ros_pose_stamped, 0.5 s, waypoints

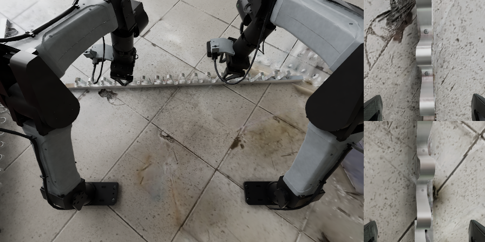R 417 -157 92, -2 31 -95, 100 2 -2, 77. L 409 203 81, -3 32 -95, 100 0 -3, 77. Camera 79 -11 547, 30 1 -95, 0 -100 -1
right_pose: {position: {x: 0.4167, y: -0.1574, z: 0.0920}, orientation: {x: -0.692, y: -0.704, z: -0.105, w: 0.118}}
right_gripper: {position: 0.0773}
left_pose: {position: {x: 0.4087, y: 0.2035, z: 0.0815}, orientation: {x: -0.699, y: -0.696, z: -0.103, w: 0.127}}
left_gripper: {position: 0.0771}

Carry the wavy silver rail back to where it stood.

right_pose: {position: {x: 0.4180, y: -0.1564, z: 0.0207}, orientation: {x: -0.687, y: -0.710, z: -0.106, w: 0.115}}
right_gripper: {position: 0.0569}
left_pose: {position: {x: 0.4076, y: 0.2032, z: 0.0205}, orientation: {x: -0.691, y: -0.706, z: -0.107, w: 0.110}}
left_gripper: {position: 0.0565}
